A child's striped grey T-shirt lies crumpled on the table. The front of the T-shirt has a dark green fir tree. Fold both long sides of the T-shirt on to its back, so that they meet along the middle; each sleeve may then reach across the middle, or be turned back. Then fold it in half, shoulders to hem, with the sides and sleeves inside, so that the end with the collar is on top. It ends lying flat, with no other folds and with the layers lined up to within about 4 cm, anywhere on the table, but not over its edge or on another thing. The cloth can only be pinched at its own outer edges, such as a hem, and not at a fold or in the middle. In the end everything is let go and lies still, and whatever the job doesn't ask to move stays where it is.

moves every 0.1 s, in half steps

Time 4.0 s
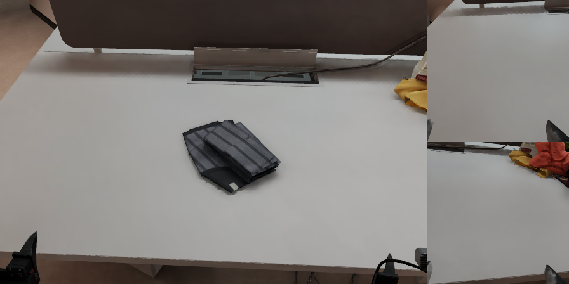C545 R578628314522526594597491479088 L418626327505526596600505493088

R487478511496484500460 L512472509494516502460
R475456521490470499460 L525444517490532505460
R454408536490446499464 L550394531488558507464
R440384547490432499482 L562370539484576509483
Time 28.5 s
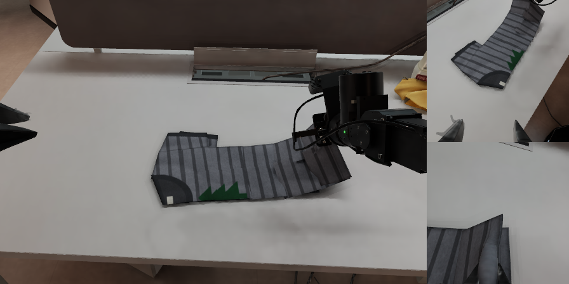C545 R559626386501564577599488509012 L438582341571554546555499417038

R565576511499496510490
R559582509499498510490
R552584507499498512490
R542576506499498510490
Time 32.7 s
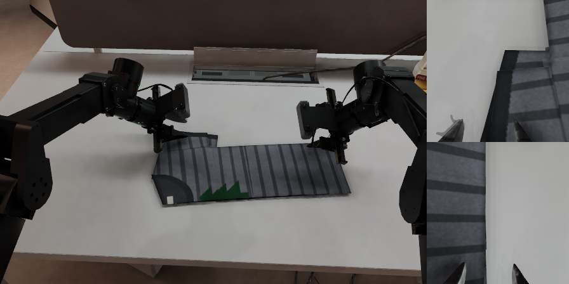C545 R555647399451580534500461592036 L484646409571564529509532406038

R494496494 L500496502
R494496494
R494494496
R496496498
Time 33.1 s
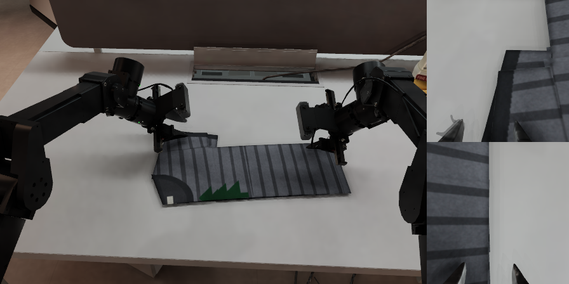C545 R554647399450580533500462592036 L484646409570565529509532406038

R498496498
R500496500
hold
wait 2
R498504502 L502504498
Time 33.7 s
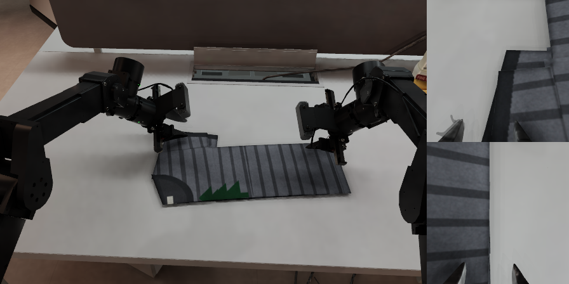C545 R554647399450580533500462592036 L484646409570565529509532406038

R496510504 L504510498
R496512506 L504512498
R496516506 L504510500
R496522504 L502512500
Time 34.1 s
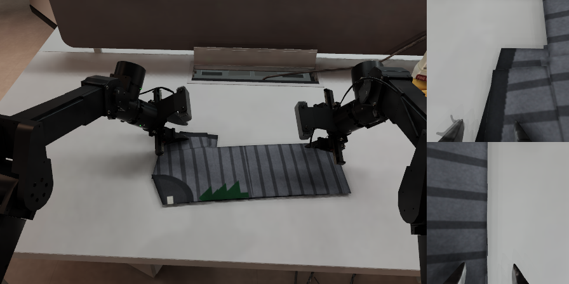C545 R554647399450580534499461592036 L485648409570565529510531406038

R498524502 L502510500
R500500500 L500500500
R500500500500500500500
R500506500
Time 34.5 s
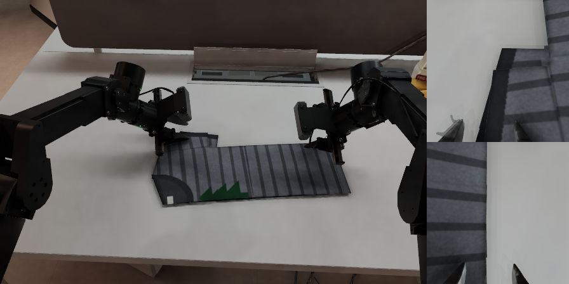C545 R553648399450580534499461592036 L485648409571564529510532406038

R500508500
R500510502
R500516502
R500518502
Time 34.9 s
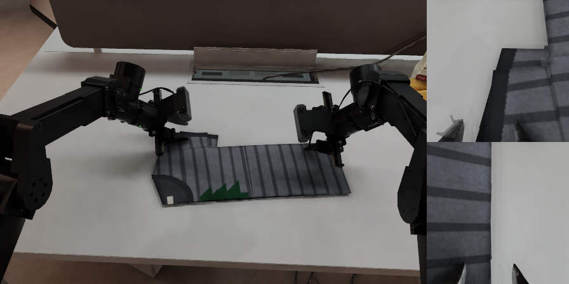C545 R553649399450580534499461592036 L485648409571564529510532406038

R500518502
R502522502
R506524500
R506530498
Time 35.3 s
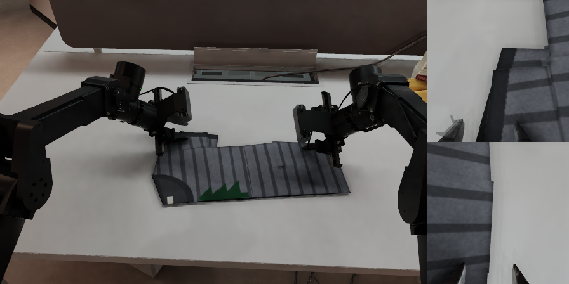C545 R552649400448578535499458591036 L485648409571565529510532406038

R508536498496502496500
R500500500500500500500
R500500500
R502506498
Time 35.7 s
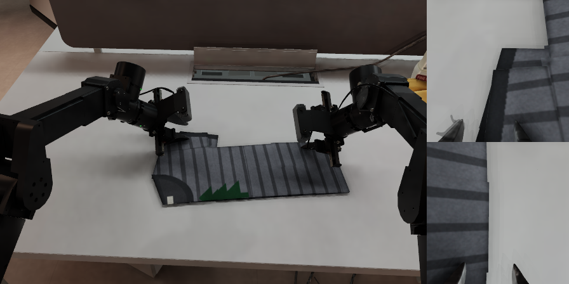C545 R552648400447577536499457590036 L485648409571565529510532406038

R502508500
R502508500 L500498500
R502508500 L500496500
R502508500
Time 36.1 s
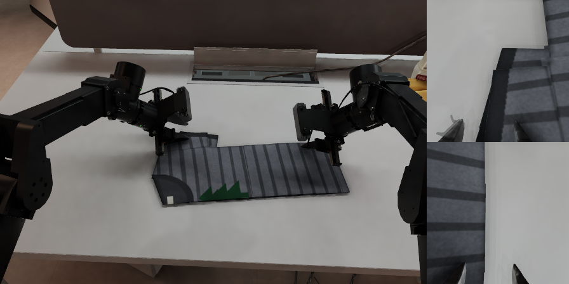C545 R552648400447577536499457590036 L485648409570565529510532406038

R502510500
R502506500
hold
hold
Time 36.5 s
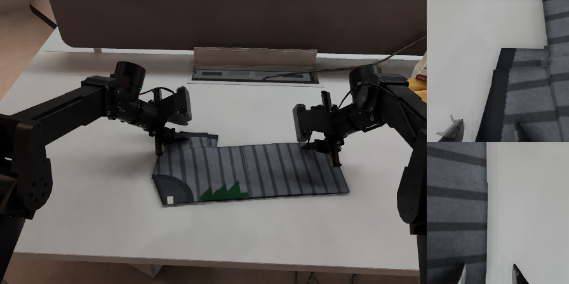C545 R552649400447577535499458591036 L485648409570565529510532406038

R500502500502500500464 L500498500500500498463
R500502500502500500464 L500498500500500498463
R500498502502500500479 L500496502502500498478
R500492504502500500489 L502494504502500498489
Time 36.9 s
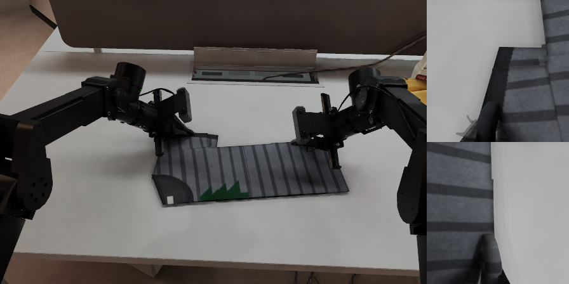C545 R552650400447577535499458591012 L485648408570565529510531405012

R500494502502500500489 L502494504502500498489
R500498500500500500489 L502494502502500498489
L502496502
hold
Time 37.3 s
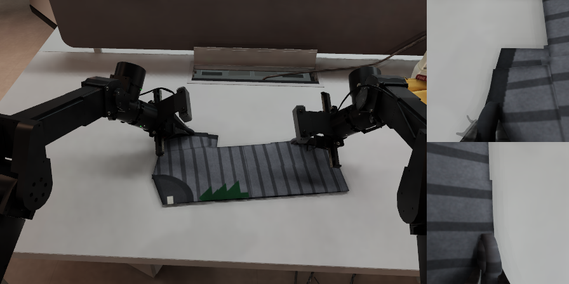C545 R552650400447577535499458591012 L485648409570565529510532406012

hold
hold
R500488496502500500490 L502482494
R500480492 L503466490
R501464490506502498490 L505444484
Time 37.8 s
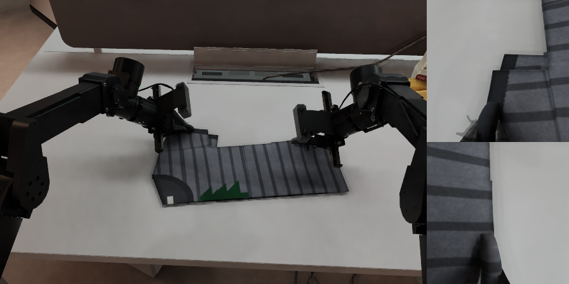C545 R552647399447577536499458591012 L485643408571564530510533406012

R503454488508502498490 L509434476
R503456490508502498490 L509442474
R502464492506502498490 L507452478
R502476494 L503472484
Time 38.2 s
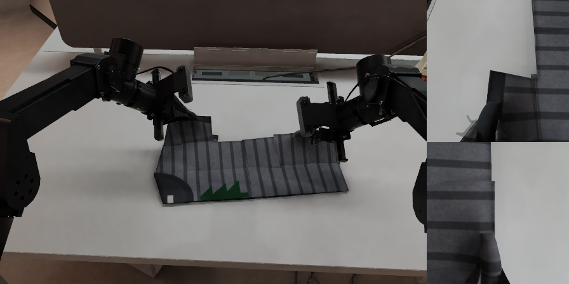C545 R553640397449577539499454589012 L487631405572563529510533406012

R502484496504502500490 L501482488
R500492496 L500490492
L498498496
hold
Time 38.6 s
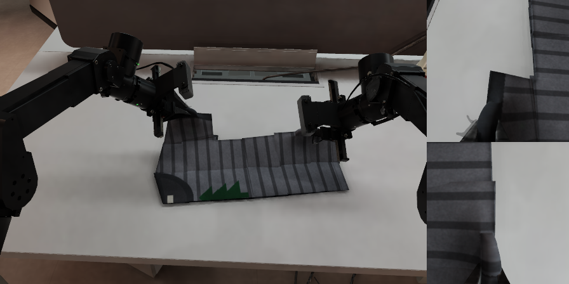C545 R553638396449576540499453588012 L487629404572563529510532406012

L498506498
L498506498
L498504498
hold
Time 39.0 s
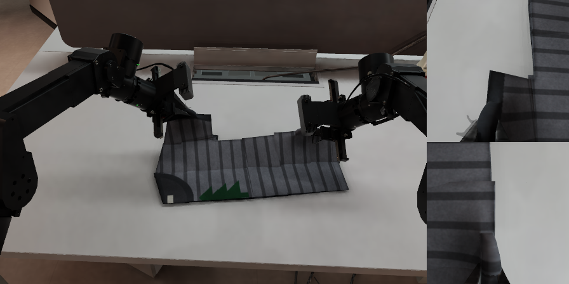C545 R553638396449576541499453588012 L487629403571564529510532406012

hold
hold
R502488492498500500490 L501486488498500502490
R503478482496500500490 L501470474
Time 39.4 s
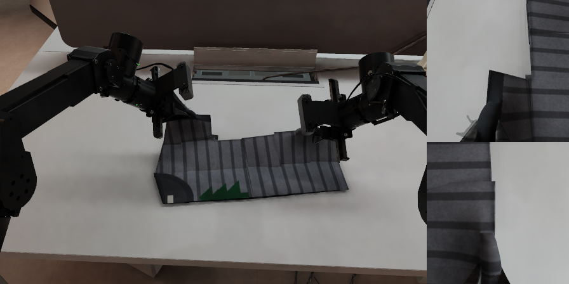C545 R553637396449576540499453588012 L487628402570565529510531405012

R504462466492500500490 L502446456494500498490
R504454456490500501490 L501434446492500498490
R505452450490500499490 L501432438490500499490
R507454448488500499490 L503436434490502499490
